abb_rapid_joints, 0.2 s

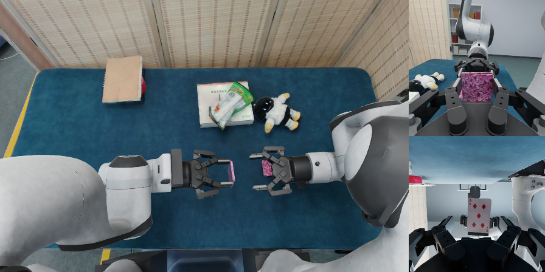R joints 4 17 -33 -153 64 83 -38, 294 -167 152, 1 99 -11, -100 1 0, 81. L joints -32 0 11 -163 -109 107 115, 289 -83 186, 3 -98 -18, -100 -4 5, 53. Camera 131 -23 871, 37 -1 -93, -6 -100 -2
T_ROB_R: MoveAbsJ [4.0,17.0,-32.8,-153.2,64.0,82.6,-37.9], vmax, fine, tool0;
T_ROB_R: g_MoveTo 81.2;
T_ROB_L: MoveAbsJ [-31.9,-0.5,10.8,-162.7,-108.7,107.2,115.0], vmax, fine, tool0;
T_ROB_L: g_MoveTo 53.3;

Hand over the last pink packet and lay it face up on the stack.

T_ROB_R: MoveAbsJ [2.5,21.8,-30.4,-151.8,66.0,77.1,-41.2], vmax, fine, tool0;
T_ROB_L: MoveAbsJ [-30.3,6.2,12.1,-160.5,-107.8,96.0,120.8], vmax, fine, tool0;
T_ROB_L: g_MoveTo 38.4;
